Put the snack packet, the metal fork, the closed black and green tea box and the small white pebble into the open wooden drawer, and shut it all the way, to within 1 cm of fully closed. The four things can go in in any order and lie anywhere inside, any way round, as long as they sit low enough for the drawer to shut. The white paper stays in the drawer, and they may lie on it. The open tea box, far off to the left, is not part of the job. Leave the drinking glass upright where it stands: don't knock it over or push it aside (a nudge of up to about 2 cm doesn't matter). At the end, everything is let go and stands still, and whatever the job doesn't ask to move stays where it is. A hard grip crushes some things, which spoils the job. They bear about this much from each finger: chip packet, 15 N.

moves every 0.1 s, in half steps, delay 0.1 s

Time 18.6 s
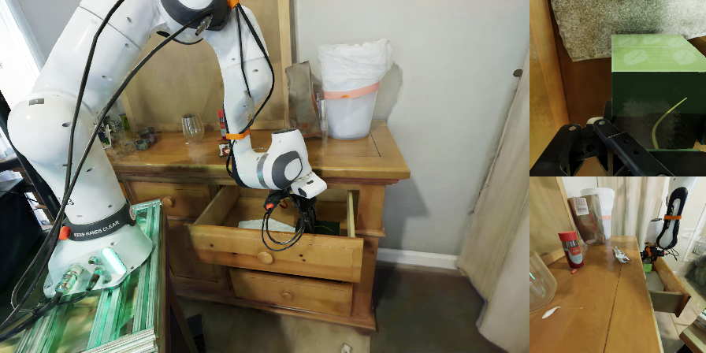C528 R525642410520598493525501597067e464483400

R517504504501500494517
R514502502501500494511
R510504503
R510504501
R508504501
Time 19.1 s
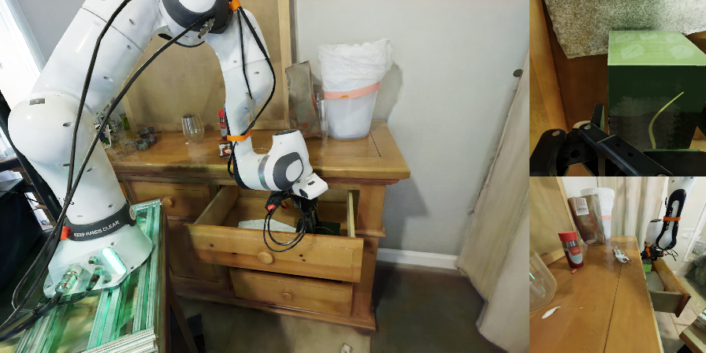C528 R527642410522597494525501597084e464484400

R504504504
R502502504
hold
hold
hold
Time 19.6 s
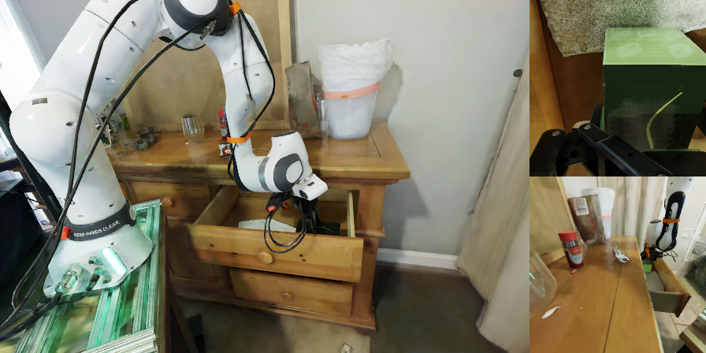C528 R527643410523597494525500597084e464485402

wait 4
R498482498
R498464498
R494418487
R491376477
R478338460
R466316449497498506500
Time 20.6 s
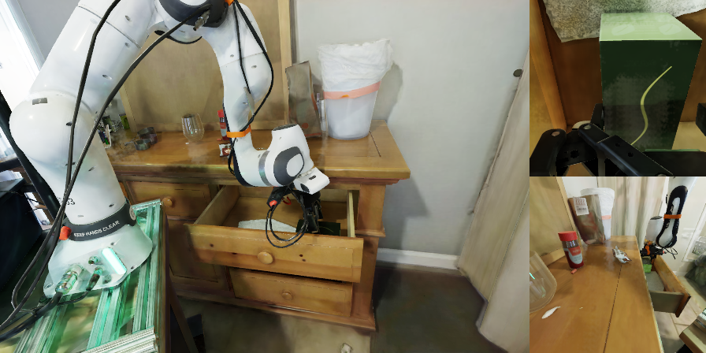C528 R530635410526596495526498597084e461479400

R433314475497496506460
R402320507497494508460
R372334542497494508460
R356348564495492509460
R349358575497494506460
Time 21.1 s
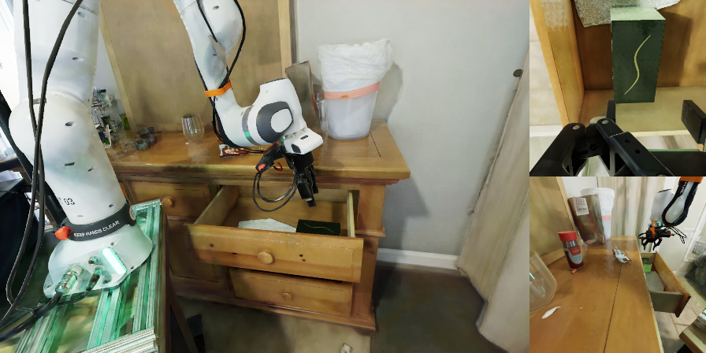C528 R523606411525597495526498596059e443457387

R349366575496496504460
R351376573496498502460
R353386571496500502465
R355400568492490503474
R357414568490482503483
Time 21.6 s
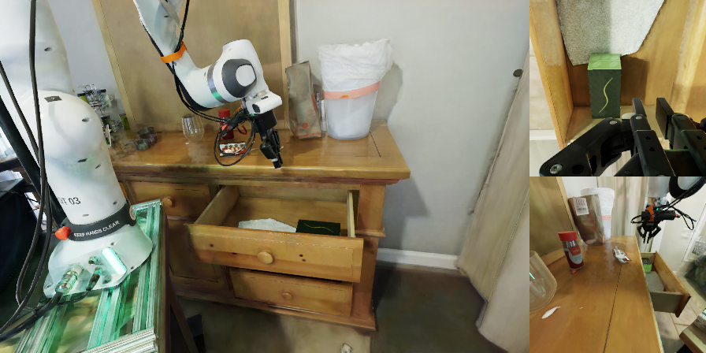C528 R499585431524597496524499597013e421445377

R368432563483456506493
R379448556475434507500
R389462552468416505500
R397470552466408504500
R401476555464404500500
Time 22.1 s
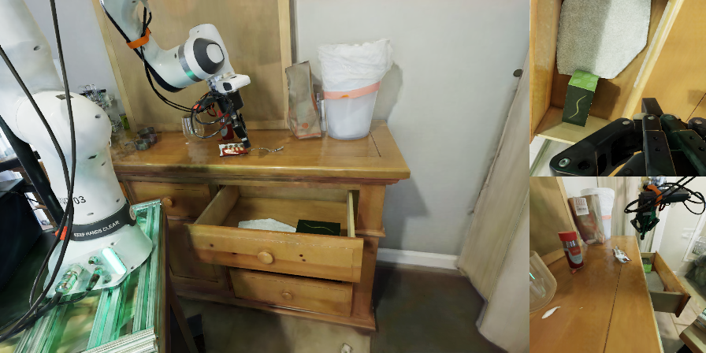C528 R476575447523597494490509599000e409442372

R406478559463402496500
R408482562463400490500
R413488566462398486500
R415496570464398480500
R418504573465398478500
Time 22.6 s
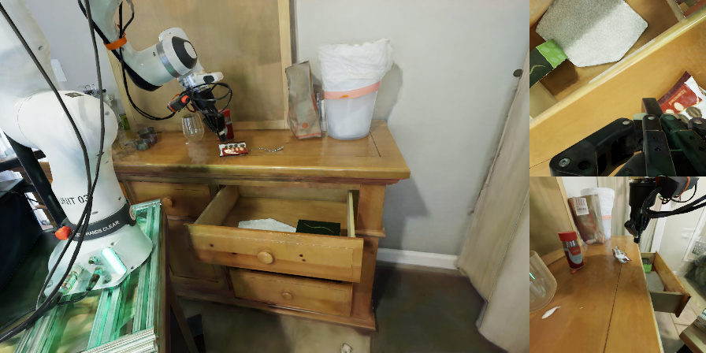C528 R455573461531595493436526573000e406442374

R420508577469400473500
R420508579473400471500
R421508583476400466500
R417508588482400466500
R414508592488400465500
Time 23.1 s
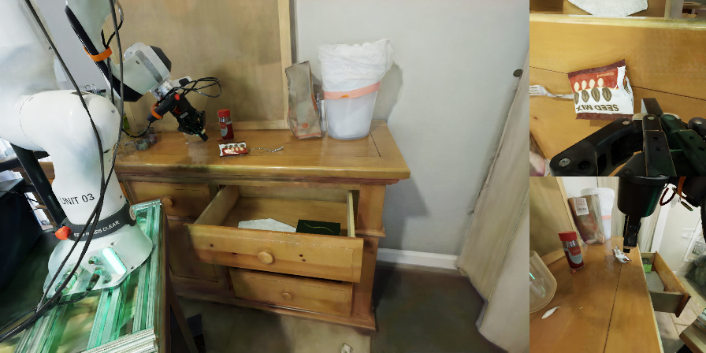C528 R436576475547588505413546518000e404443381

R412508596490400465500
R412508598496400466500
R410508600500400466500
R408508601504402467500
R406508599509404469500
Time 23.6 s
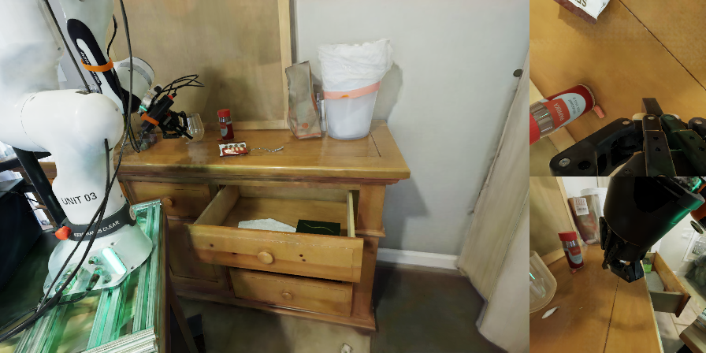C528 R418578492552578536431563464000e403445389

R413508590511416475500
R422506581514426478500
R443502565512446485500
R458498553511460489500
R474494537507476493500
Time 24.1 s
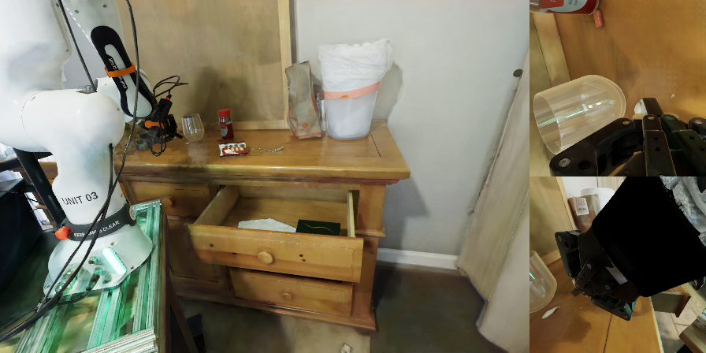C528 R403580504539568562464573442000e404448396

R483490528506486497500
R490488521506492499500
R494486519506494499500
R496488517504494498500
R496488515504494498500
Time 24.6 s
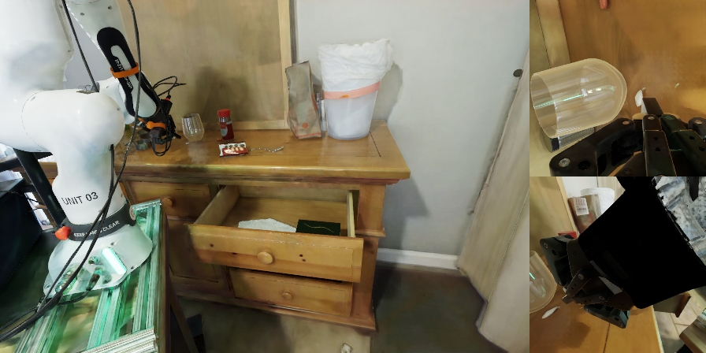C528 R401581506536567565468574441000e404449398

R497490512
R499494508
R502498504
hold
R504500500
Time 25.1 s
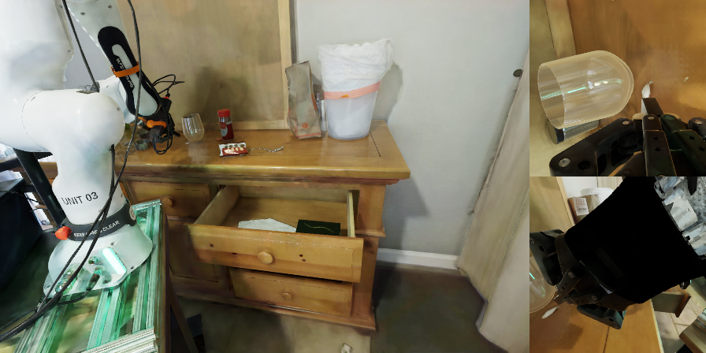C528 R400579508535565567471576442000e404449398

R504502500
hold
hold
hold
hold
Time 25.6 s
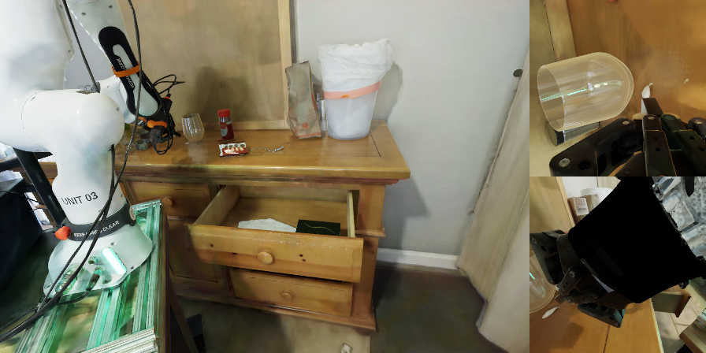C528 R401580508535566567470576442000e405449399

hold
R509508509
R518518518
R532536535
R543552548
R544558550
R539556548
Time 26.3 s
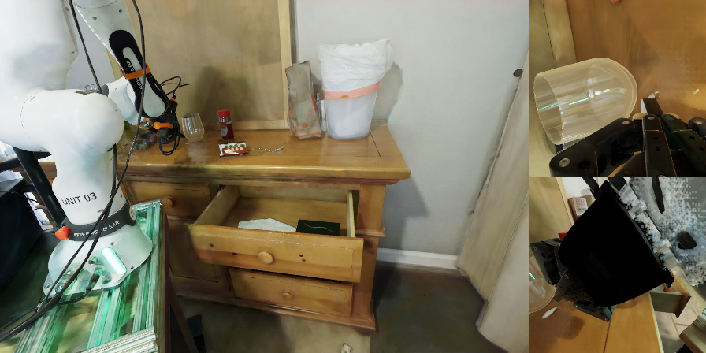C528 R405583512534565568471576442000e407451403

R529548541
R520536534
R513526525
R510518515
R509510509
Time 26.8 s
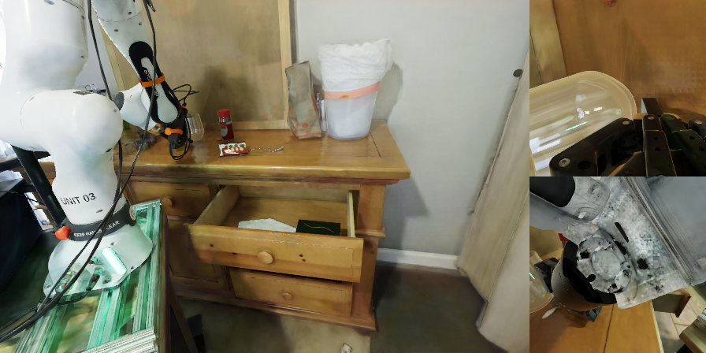C528 R408591518533567567470574440000e411457412

R509506505
R508504503
R508506501
R508504501
R508506501
R508506501
R508506501
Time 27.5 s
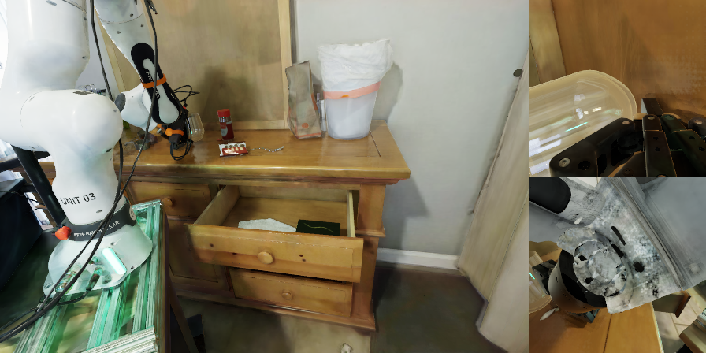C528 R408592519533566567470575441000e411458413

R506506499
R504504498
R504504498
R502504498
R502504498
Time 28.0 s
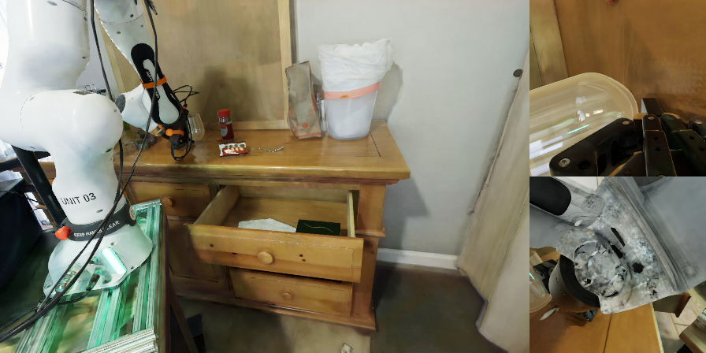C528 R409592519534565567470576442000e411458413

R502504496
R502504496
R502504496
R502504496
R502504496
R498494496
R495484494
R480484502
R465484510
R459484515
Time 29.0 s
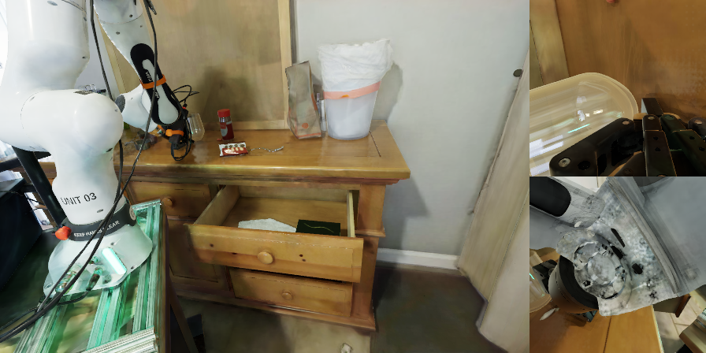C528 R409592519535565567470576442000e411458413

R458486519
R472490517
R485494514
R493498511
R495502507
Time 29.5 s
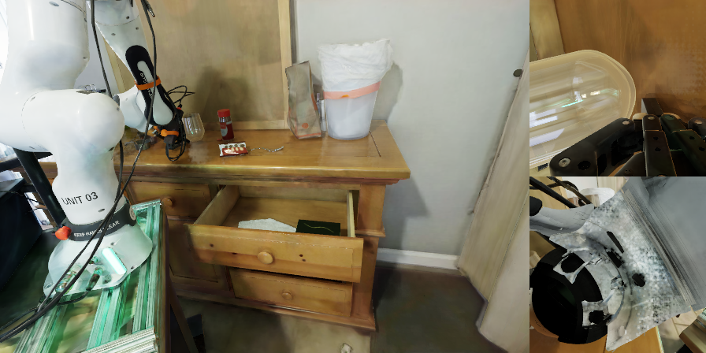C528 R404592521534565568470576443000e409459414

R494502505
R492502501
R487502493
R484502484
R477502470494498501500
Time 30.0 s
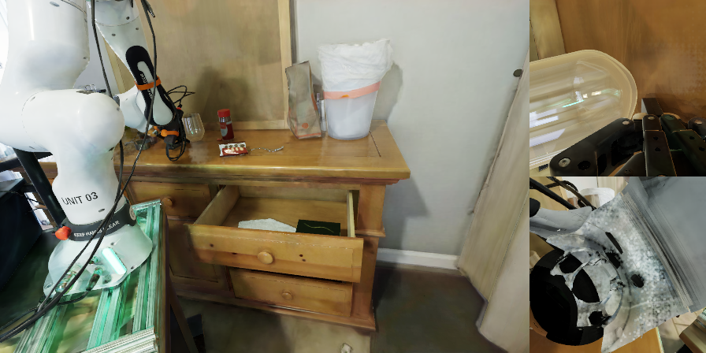C528 R404592521535565568470576443000e409459415

R469502457490498503500
R461502440485498508500
R453502423479500510500
R450504413475498511500
R452504407473496511500
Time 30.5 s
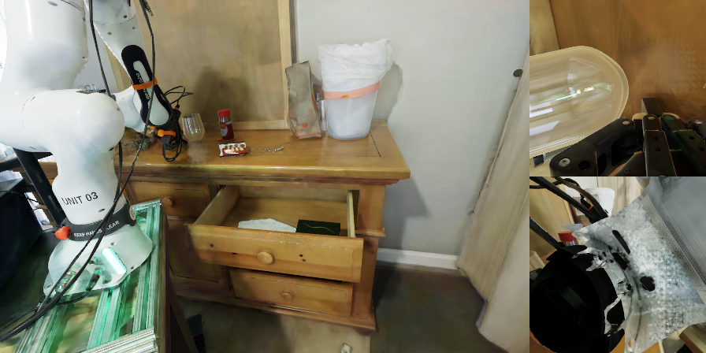C528 R401592518534567566468574441000e408458413

R458504414473496511500
R463504422475496511500
R500500500500500500500
R500500500
R503500506
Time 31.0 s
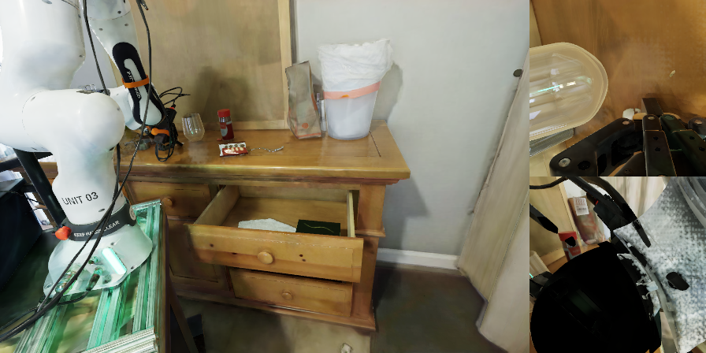C528 R398592513533571562466570437000e407456411

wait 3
R498488502
R498476502
R497470508502490500500
R496466515504480498500
R494466535508480497500
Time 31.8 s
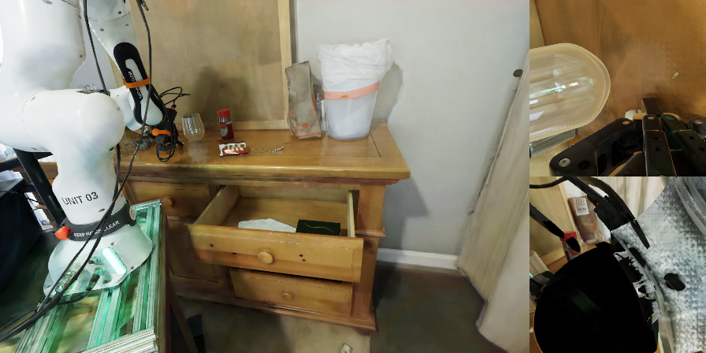C528 R399591514533570563468571437000e407456411

R494468553510486499500
R495476561508492499500
R495486563508496501500
R497496549
R500502536
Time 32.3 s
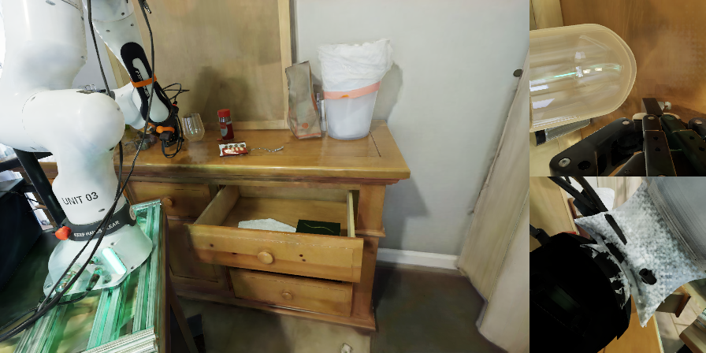C528 R398589521530566568474575439000e408457413

R501504526
R502500522
R502498518
R501502512
R501504508
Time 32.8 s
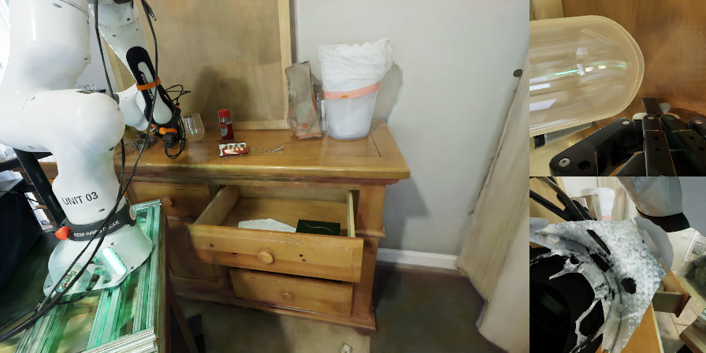C528 R399591525530565569474576440000e408460416

R501508506
R498508496
R493508487
R489508477
R487508469
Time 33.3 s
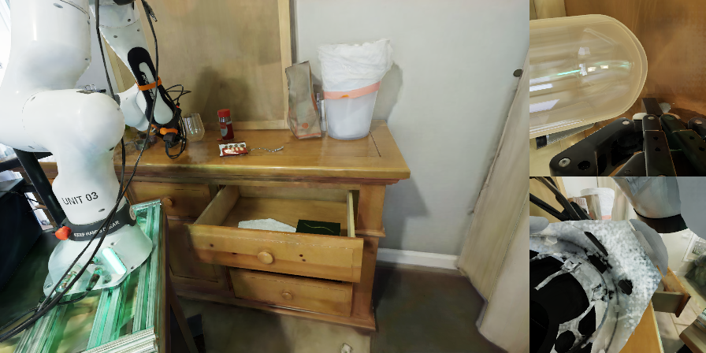C528 R399591526530565570474576441000e409460417

R481508460492498503500
R479508454488498503500
R476508446483498506500
R473508439479498508500
R475502440477498509500
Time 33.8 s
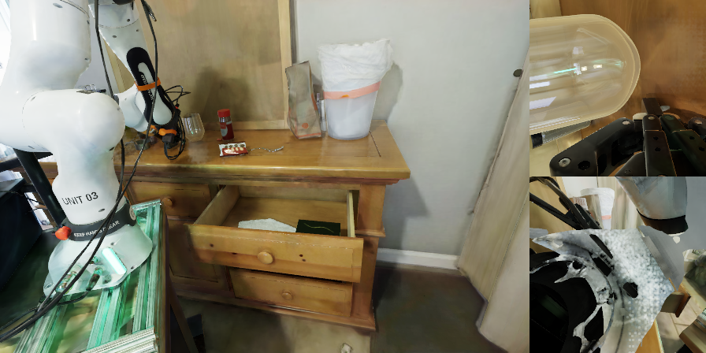C528 R398592524530566569473575440000e408460416

R473504437475498509500
R477504436475498509500
R477504436477496511500
R479506434475496511500
R481508434475496511500
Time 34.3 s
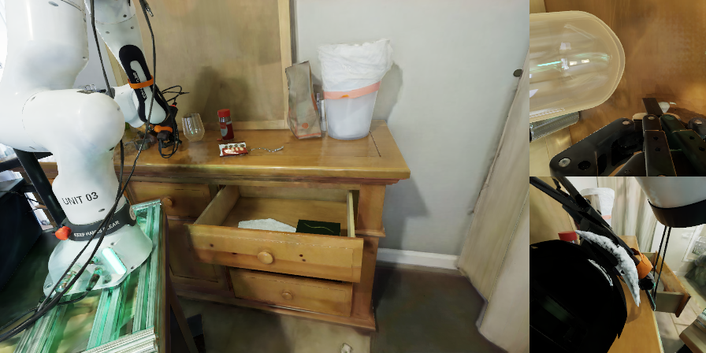C528 R395591520528572563470569434000e408458414

R483508434475496511500
R483508434475496511500
R487504441477496511500
R491496451479496508500
R493490454477496511500
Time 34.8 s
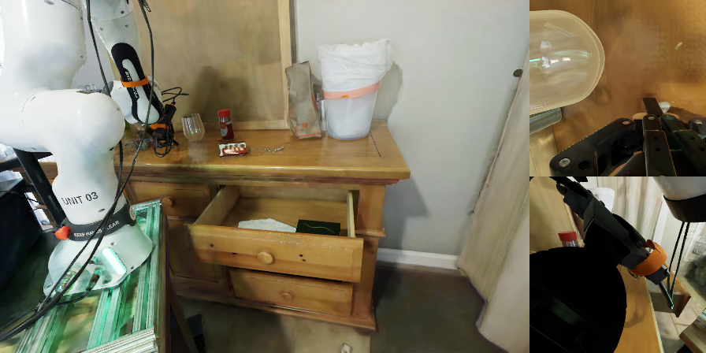C528 R393592515525579556468562428000e408456412

R494478462473496513500
R494470464468506518526
R494466466464514520526
R493460469462522522523
R491456471462526524514
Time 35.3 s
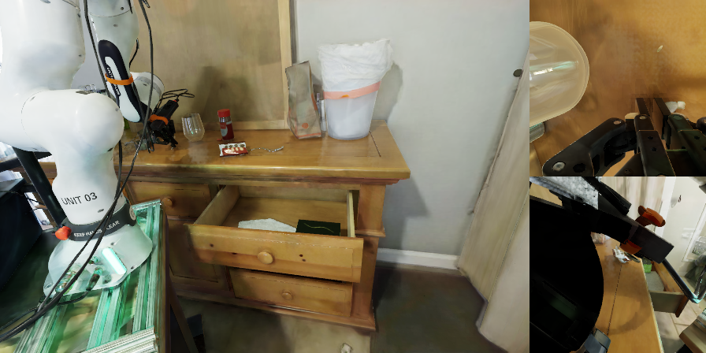C528 R392591511521590539457544421016e409455409

R493448475462528524506
R494440485465530526500
R493438493467530528500
R494438497469530532500
R492446501477524527500
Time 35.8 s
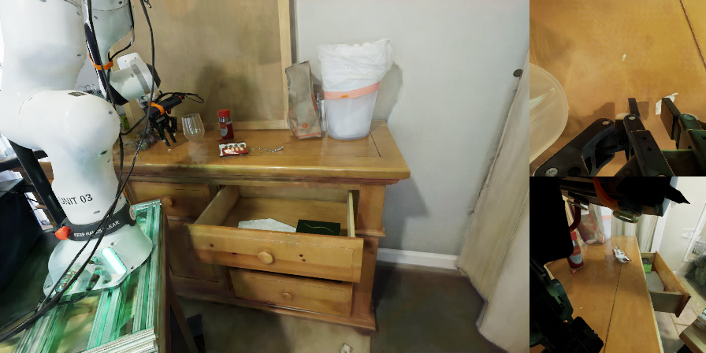C528 R391586506512599510434515427027e411454408

R490454505485518524500
R489466507492508517500
R487474509497502512500
R487478509499498508500
R489478509501496508500
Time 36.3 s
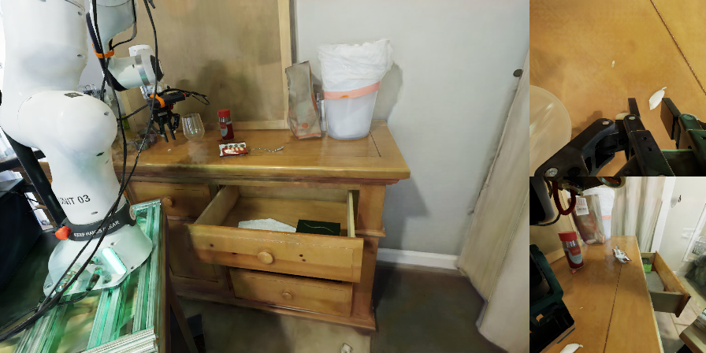C528 R391583505503600500424502435027e413454408

R489476509501496508500
R491474509503496506500
R495476509502496504500
R498482504
R502488500
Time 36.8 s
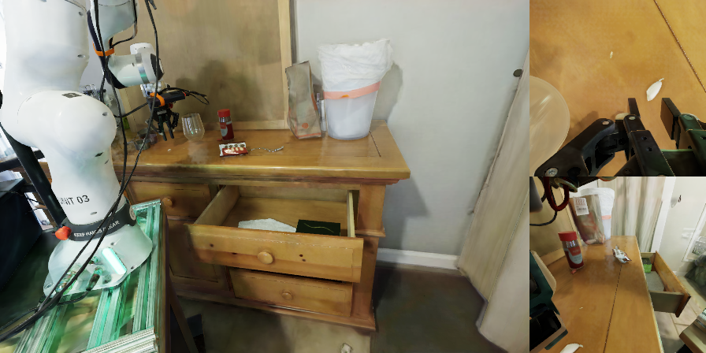C528 R390581507500600500425500434027e413455408

R504492496
R503496494
R503496494
R501498494
R501500494
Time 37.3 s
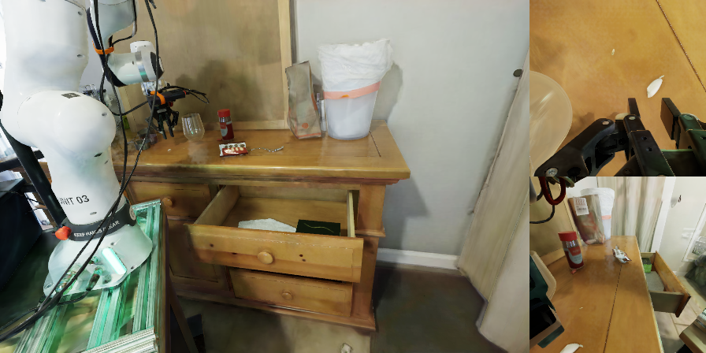C528 R390580507500600500426500433027e413454407

R501502494
R499502494
R500502496
hold
hold
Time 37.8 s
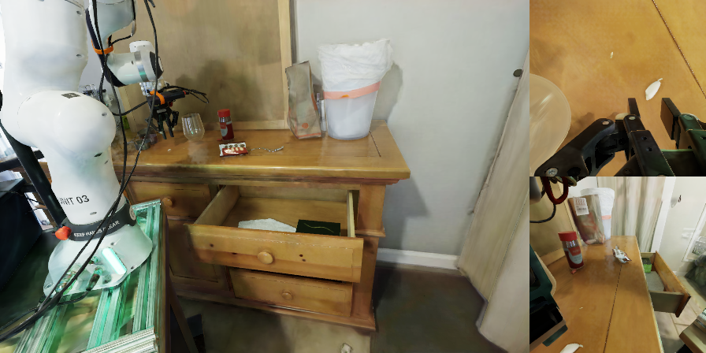C528 R390580506500600500426500433027e413454407

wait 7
R498508502500512502500
R496514500500524502500
R494528497500550500500
R489540493502572500500
R485548492502580500500
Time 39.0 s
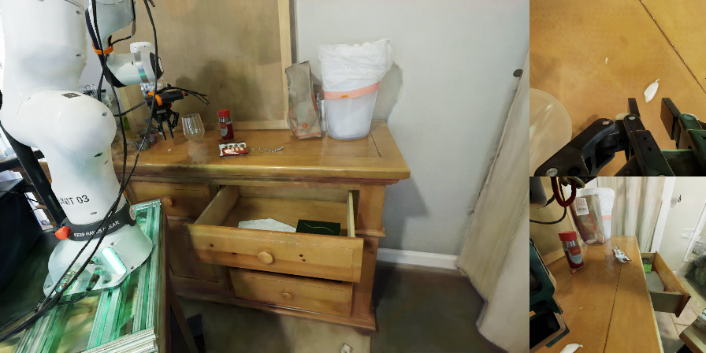C528 R390581505500600500417500445027e413454407

R483552492502582500500
R485544496500566500500
R490536501500550500500
R492526505500530502500
R495520507500516502500
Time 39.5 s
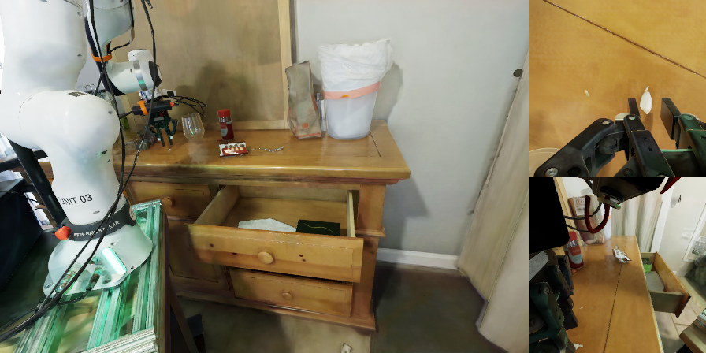C528 R388587503501600500401501483027e411454408

R495518507500508502500
R495516507
R495516507
R495516507
R495514507
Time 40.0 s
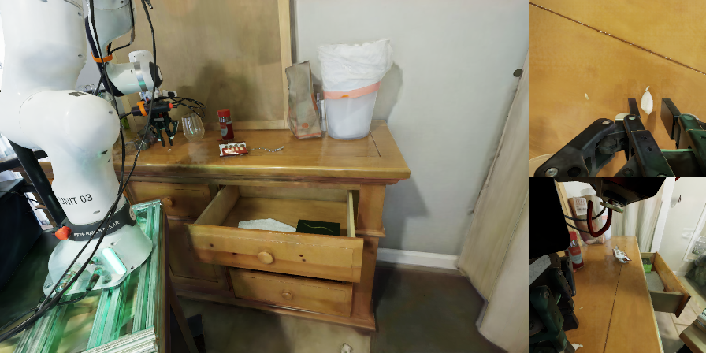C528 R388587503500600500401500488027e411455408

R495510507
R497504506
R499500508
R501496508
R503496506
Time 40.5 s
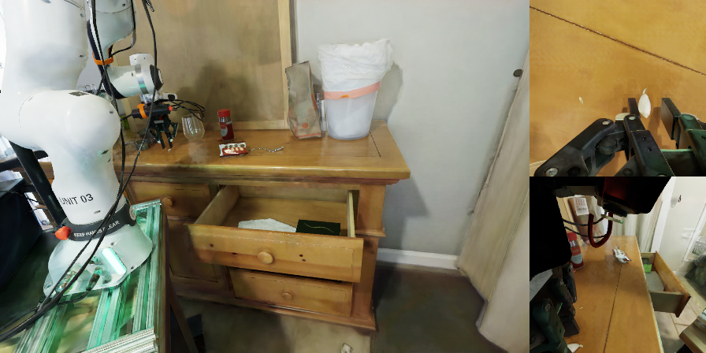C528 R387589503499600500401499489027e411456410

hold
hold
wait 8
R504508496500498496500
R505514493
R503516494
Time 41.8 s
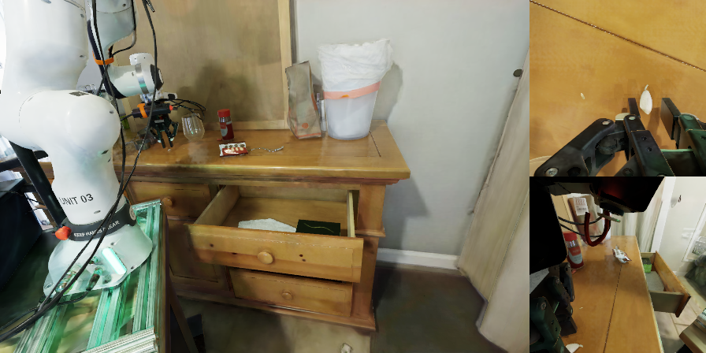C528 R388589504500600500401500488027e411456410

R502516496
R500514498
R498514498
R496514500
R496514502
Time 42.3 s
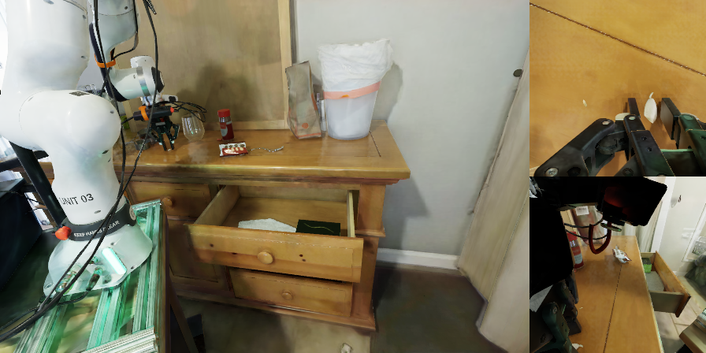C528 R389592503501600499401501487027e411457411

R496514504
R494512505
R494512505
R494512505
R494512505502502502487
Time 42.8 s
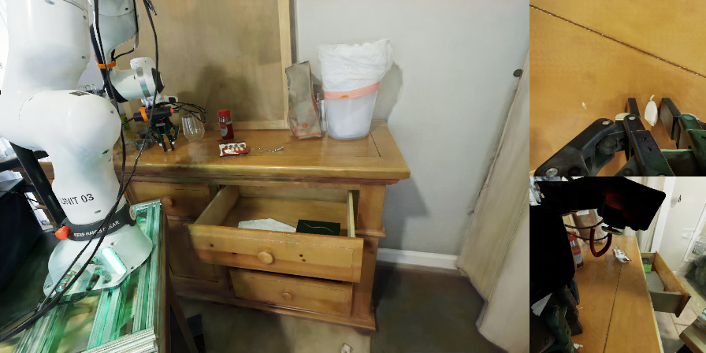C528 R389593503502600499401502487027e411457412

R494512505502502502487
R496512504502500502490
R498512504
R500512502
R500512502
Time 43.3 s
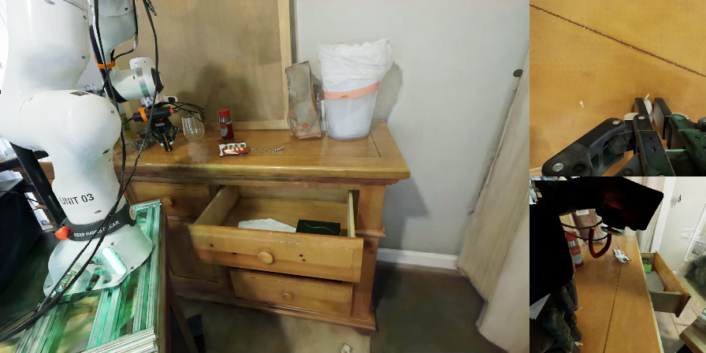C528 R388592503502600499401502487014e411457412

R500512502
R498512500
R498512498
R498512498
R498512498
R498512498
R498512498
R498512498
R498512498
R498502502
R496490504
R496468504
R496446504
R496440502
R496436496
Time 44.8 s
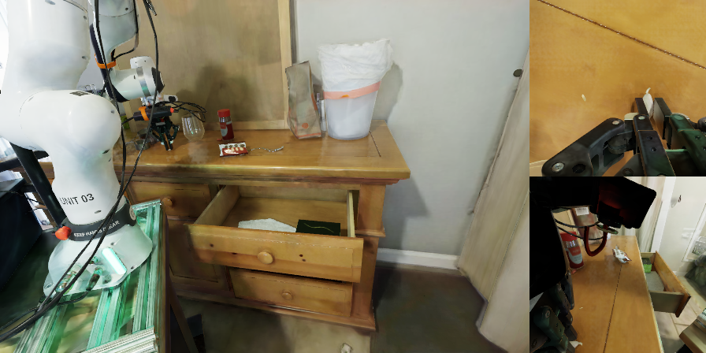C528 R388591505502600501401502488014e411457412

R494444487
R494452483
R496460480
R496466480
R496468480
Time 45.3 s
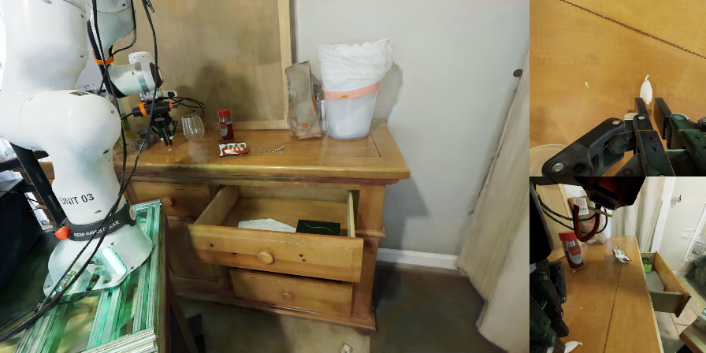C528 R388588507502600502401502489014e410456410

R496468480
R498470484
R501478488
R503488492
R501500494
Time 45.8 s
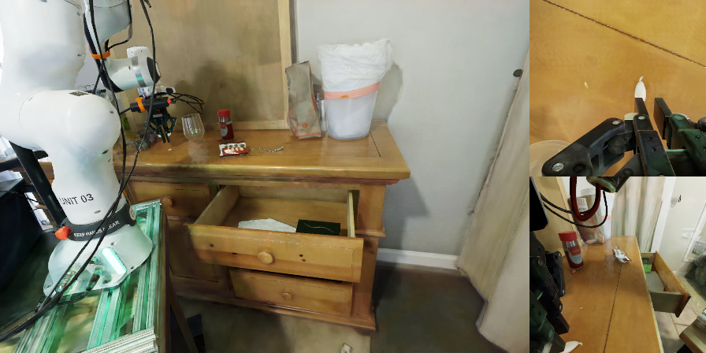C528 R388583505501600500401501487014e410454408

R501506494
R500508496
R498506500
R498502502
R498502504
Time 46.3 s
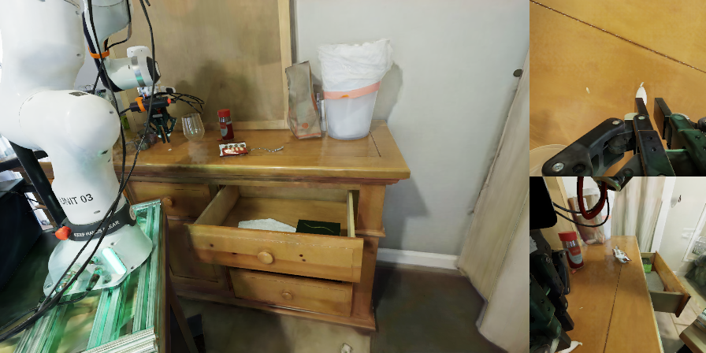C528 R388584504501600499401501487014e410454407

R499502506
R499502506
R499502506
R499502506
R500514504502500502513
R502526504502498502513
R504534502500498502510
R506540501
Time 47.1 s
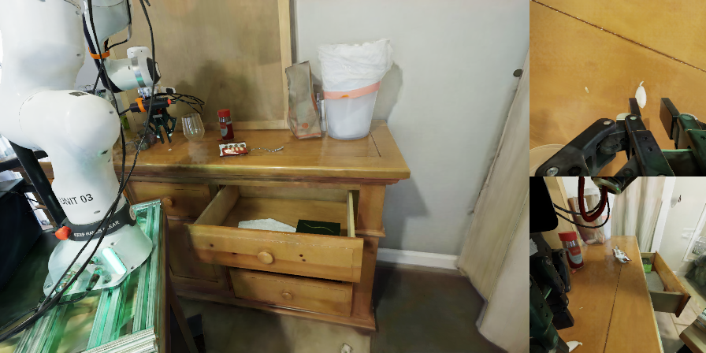C528 R388584504501600500401501487026e410454407

R506534503
R507524505
R509516507
R509510507
R509510507
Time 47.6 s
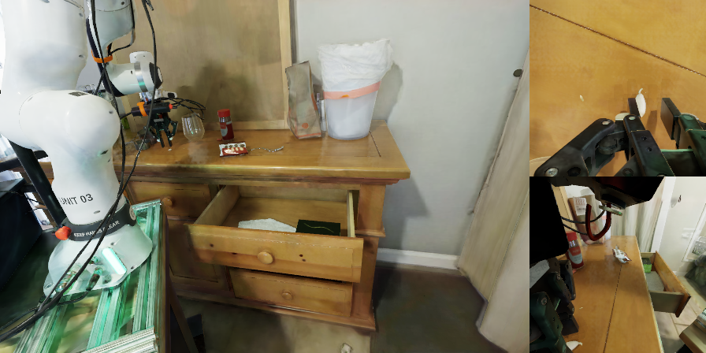C528 R387588503499600499401499487027e411455409

R509510507
R509508507
R505508506
R500504504
R498502504
R496498504
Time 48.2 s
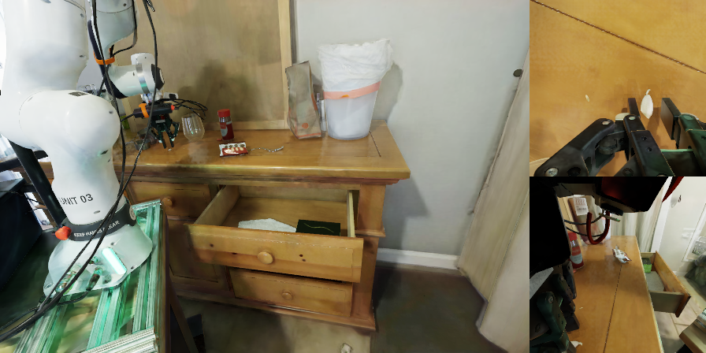C528 R389589504500600500401500486027e411456410

R496498504
R496498504
hold
hold
hold
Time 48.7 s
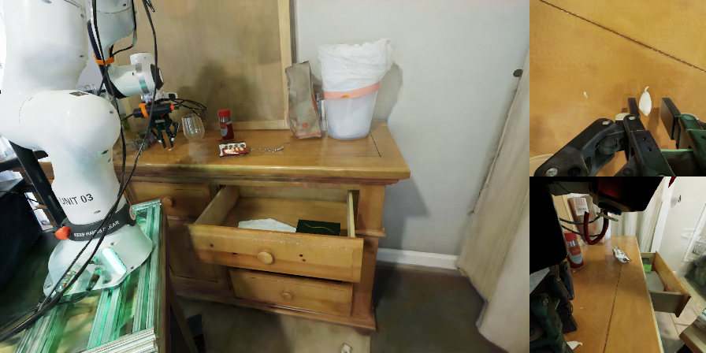C528 R388589504500600500401500486027e411456410

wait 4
R502506498
R504512496500502498500
R504516498
R502516498
R500514500
R498514502
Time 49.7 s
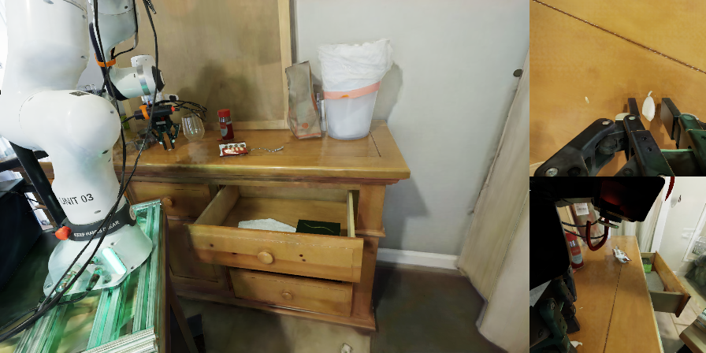C528 R389591504501600499401501486027e411457411

R498514504
R498514504
R498514504
R496516504
R496516504
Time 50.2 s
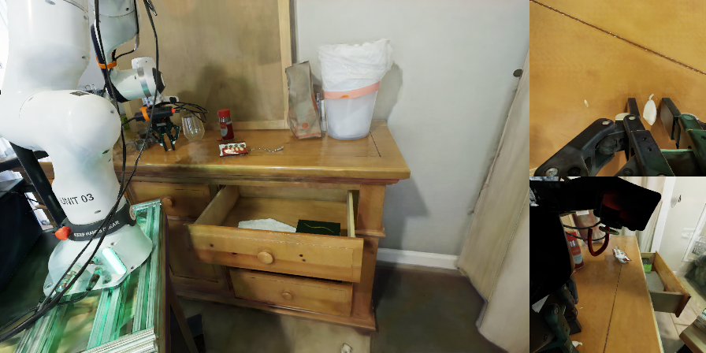C528 R389593504502600499401501486027e411457412

R498516502
R498516502502502502487
R498516502502502502487
R498516500502502502489
R500516500
